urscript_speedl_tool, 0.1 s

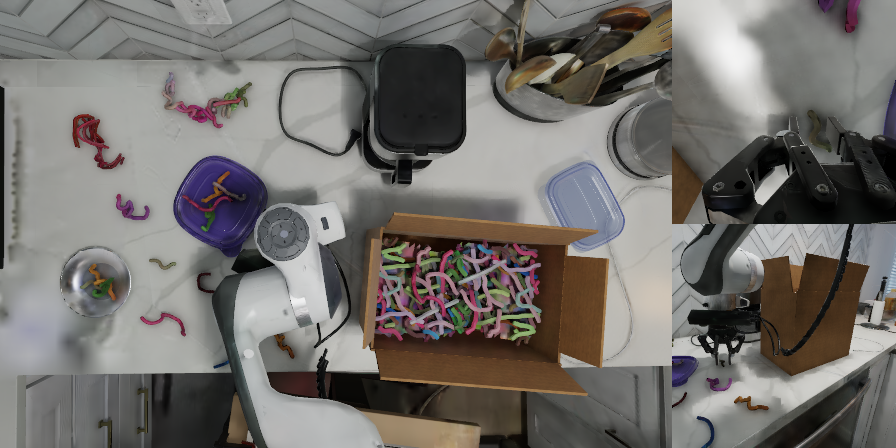R -57 953 11, 0 100 0, -87 0 49, 34. Camera 967, 3 100 3, 100 -3 0

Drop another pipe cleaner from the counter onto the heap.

speedl(in_tool([0.000, 0.000, 0.000, 0.00, 0.00, 0.00]), a=5)
rq_move(156)
